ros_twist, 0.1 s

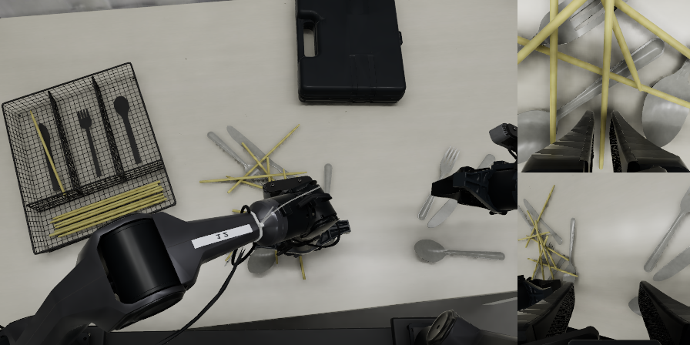R 234 -331 145, 24 49 -83, -5 -85 -52, 59. L 186 -89 18, 1 -2 -100, 14 -99 2, 15. Camera -2 0 849, 37 -3 -93, -3 -100 2

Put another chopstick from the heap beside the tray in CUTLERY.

right_twist: {linear: {x: 0.000, y: 0.000, z: 0.000}, angular: {x: 0.00, y: 0.00, z: 0.00}}
right_gripper: {position: 0.060}
left_twist: {linear: {x: 0.000, y: 0.000, z: 0.000}, angular: {x: 0.00, y: 0.00, z: 0.00}}
left_gripper: {position: 0.000}
